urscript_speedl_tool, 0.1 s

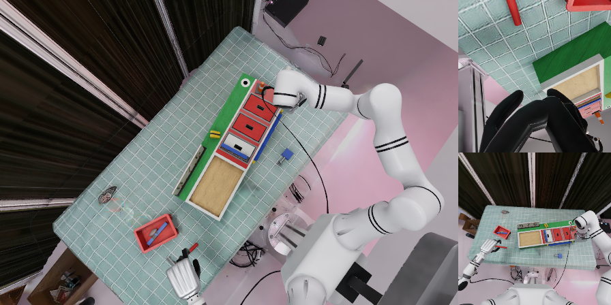R 181 914 388, -14 33 93, 63 76 -17, 22, tips -22 92 120, -43 109 148, -31 77 82, -45 76 74, -65 69 67. L -136 958 -212, 32 80 51, -54 -29 79, 28, tips 19 95 118, 46 117 144, 39 79 96, 49 70 65, 58 73 48. Camera 1123, -1 99 15, 100 1 0

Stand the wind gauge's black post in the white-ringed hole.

speedl(in_tool([-0.051, -0.223, 0.022, 0.18, 0.35, 0.59]), a=5) # right
rq_move(255) # right
set_thumb([0.000, 0.000, 0.000]) # right
set_index([0.000, 0.000, 0.000]) # right
set_middle([0.000, 0.000, 0.000]) # right
set_ring([0.000, 0.000, 0.000]) # right
set_little([0.000, 0.000, 0.000]) # right
speedl(in_tool([0.000, 0.000, 0.000, 0.00, 0.00, 0.00]), a=5) # left
rq_move(167) # left
set_thumb([0.000, 0.000, 0.000]) # left
set_index([0.000, 0.000, 0.000]) # left
set_middle([0.000, 0.000, 0.000]) # left
set_ring([0.000, 0.000, 0.000]) # left
set_little([0.000, 0.000, 0.000]) # left
